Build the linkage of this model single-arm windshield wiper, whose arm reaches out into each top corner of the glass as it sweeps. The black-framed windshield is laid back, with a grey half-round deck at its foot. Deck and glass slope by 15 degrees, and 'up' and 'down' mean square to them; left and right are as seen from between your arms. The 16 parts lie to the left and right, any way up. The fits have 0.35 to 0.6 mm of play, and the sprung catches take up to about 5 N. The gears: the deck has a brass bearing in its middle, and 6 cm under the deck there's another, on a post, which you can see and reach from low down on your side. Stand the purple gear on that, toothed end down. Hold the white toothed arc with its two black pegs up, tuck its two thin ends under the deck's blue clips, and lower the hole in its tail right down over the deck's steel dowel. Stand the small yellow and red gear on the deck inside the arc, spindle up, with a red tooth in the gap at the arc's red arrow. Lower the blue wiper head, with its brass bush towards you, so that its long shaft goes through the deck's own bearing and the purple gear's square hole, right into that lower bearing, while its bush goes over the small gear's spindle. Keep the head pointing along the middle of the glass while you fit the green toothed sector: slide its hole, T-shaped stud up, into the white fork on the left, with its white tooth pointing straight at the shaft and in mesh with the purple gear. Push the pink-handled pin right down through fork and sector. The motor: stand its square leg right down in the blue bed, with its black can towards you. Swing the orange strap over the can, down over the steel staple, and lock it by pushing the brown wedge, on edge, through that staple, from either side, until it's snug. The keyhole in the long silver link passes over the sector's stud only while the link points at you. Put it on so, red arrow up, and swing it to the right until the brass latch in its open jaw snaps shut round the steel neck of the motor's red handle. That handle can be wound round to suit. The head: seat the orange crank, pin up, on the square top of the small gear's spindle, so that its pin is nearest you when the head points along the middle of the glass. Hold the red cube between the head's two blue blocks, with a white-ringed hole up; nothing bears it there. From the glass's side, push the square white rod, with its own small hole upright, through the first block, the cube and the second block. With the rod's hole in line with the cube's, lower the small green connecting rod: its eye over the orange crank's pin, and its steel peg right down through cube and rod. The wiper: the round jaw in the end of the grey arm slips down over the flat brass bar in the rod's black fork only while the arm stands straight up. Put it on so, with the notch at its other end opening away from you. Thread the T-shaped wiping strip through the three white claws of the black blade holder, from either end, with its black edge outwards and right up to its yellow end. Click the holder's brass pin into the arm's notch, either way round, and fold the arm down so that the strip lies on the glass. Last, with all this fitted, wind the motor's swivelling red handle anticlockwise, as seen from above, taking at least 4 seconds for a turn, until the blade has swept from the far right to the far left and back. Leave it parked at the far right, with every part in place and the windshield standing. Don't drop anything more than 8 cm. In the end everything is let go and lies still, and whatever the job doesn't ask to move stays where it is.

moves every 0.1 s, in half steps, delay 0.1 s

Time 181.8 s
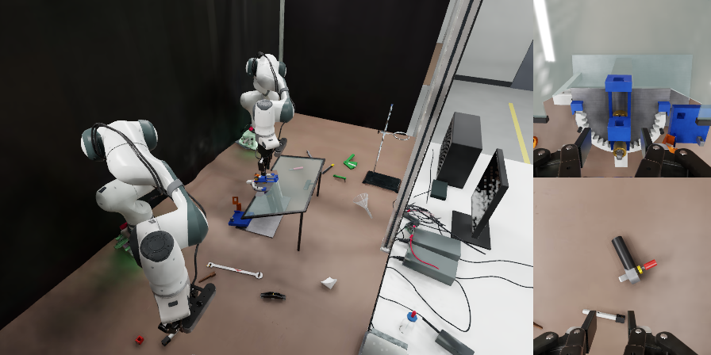C536 R444712361499600506455504411036e386618460 L499716552500600502466502406055e500627669

L494490501
L496498504
L497506506
L497508506
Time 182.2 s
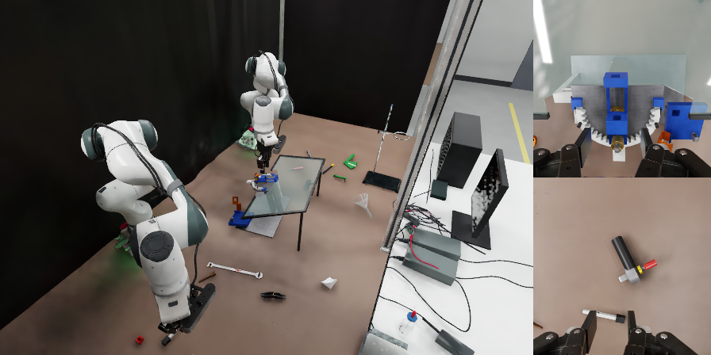C536 R444712361499600506455504411036e386618460 L499713552500600500466500406055e499626671

L498506504
hold
hold
hold
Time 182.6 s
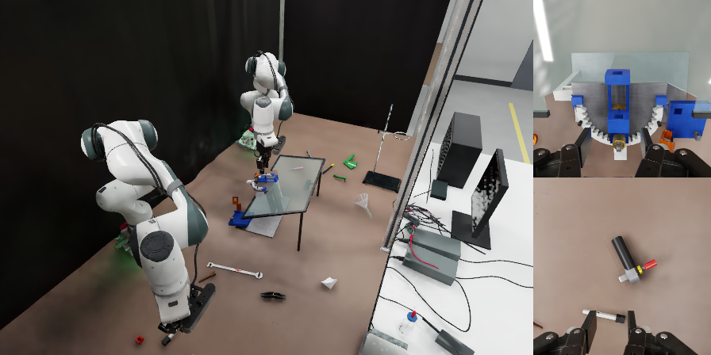C536 R444712361499600506455504411036e386618460 L498714553500600501466501406055e499626671

hold
hold
hold
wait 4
L518496524500496500487
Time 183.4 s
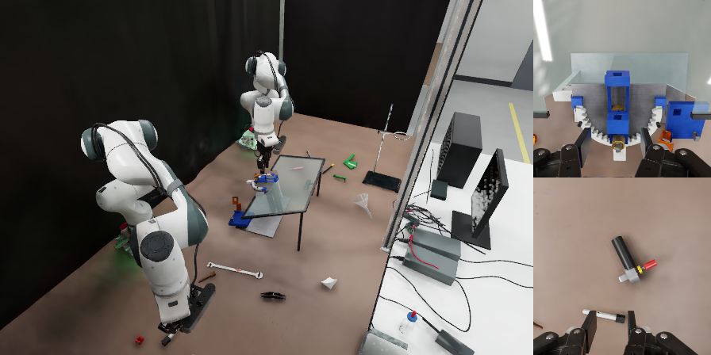C536 R444712361499600506455504411036e386618460 L498714552499600500466500406055e500626671

L538490546500490502487
L556484565500486502487
L549484557500488500500
L550484563500488500500
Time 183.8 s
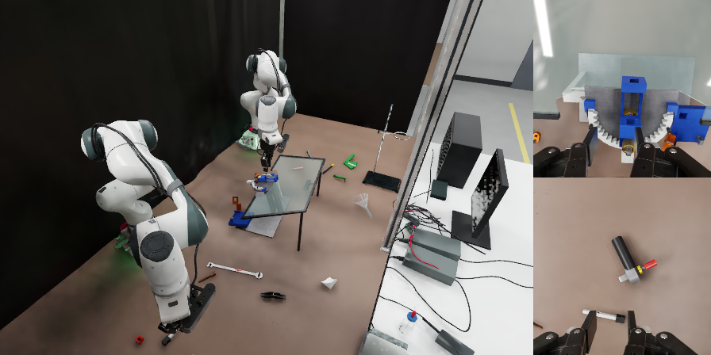C536 R444712361499600506455504411036e386618460 L503713557498600500471500404042e500623675

L548484567500488500500
L556486571500486500500
L545490556500490500500
L549490557498490500500
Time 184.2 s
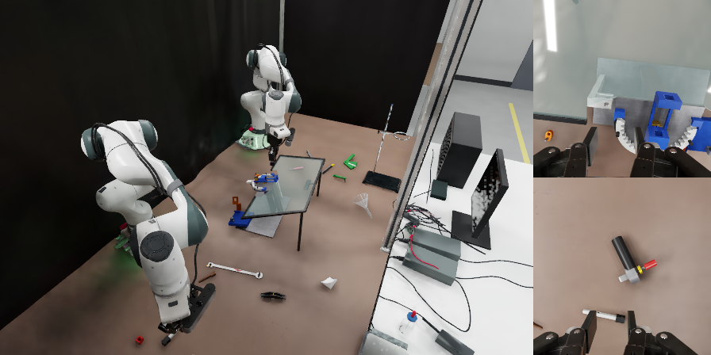C536 R444712361499600506455504411036e386618460 L510711566497600501478500402042e500618683

L551490559498490502500
L558490566498488502500
L547492553498490500500
L551492553498490500500
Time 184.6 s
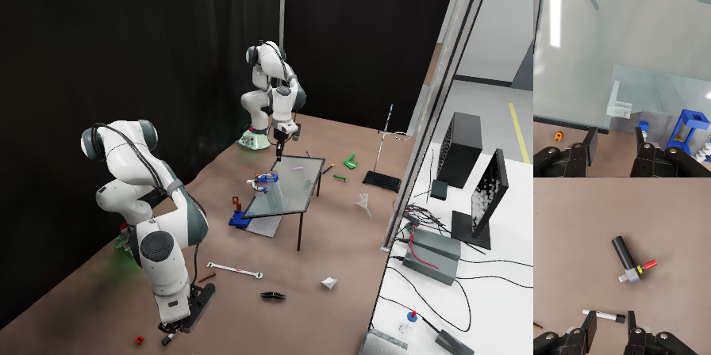C536 R444712361499600506455504411036e386618460 L518710575496600500485500401042e499615690

L551494555498488500500
L559494562498488502500
L548494549498490502500
L552494551498490502500
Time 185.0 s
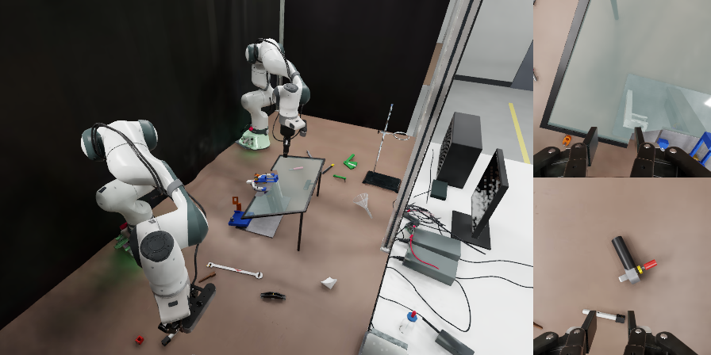C536 R444712361499600506455504411036e386618460 L527710584496600500492499400042e498612696

L554496551498490502500
L561498558498488502500
L546498542498492500500
L550498545498490500500
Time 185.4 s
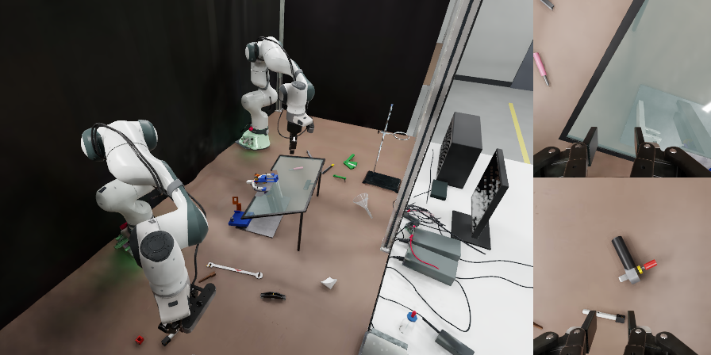C536 R444712361499600506455504411036e386618460 L535710592495600499499499400042e498611701

L552498547498490502500
L559500554498488502500
L548498541498492502500
L552500543498490502500
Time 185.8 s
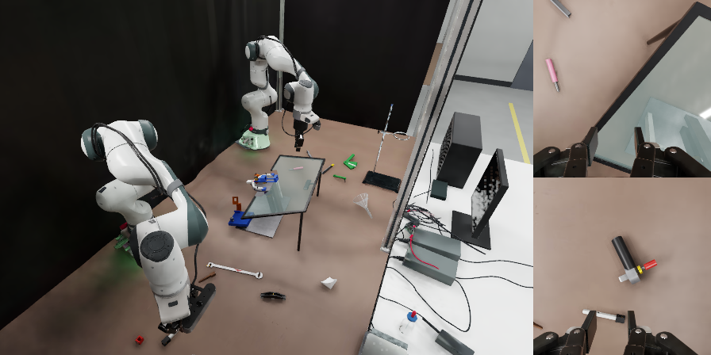C536 R444712361499600506455504411036e386618460 L544711600494600499506499400042e497610704

L554502543498490502500
L562504550498488502500
L549502537498492502500
L551502539498492502500
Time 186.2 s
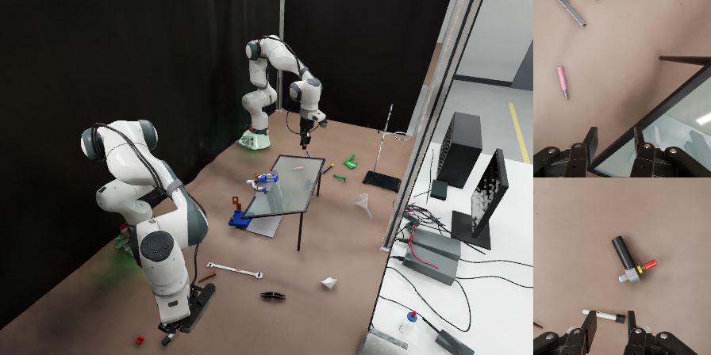C536 R444712361499600506455504411036e386618460 L552713608493600498513499401042e497609707

L554504541498490502500
L564506548498488500500
L551504537498492500500
L553504537498492500500
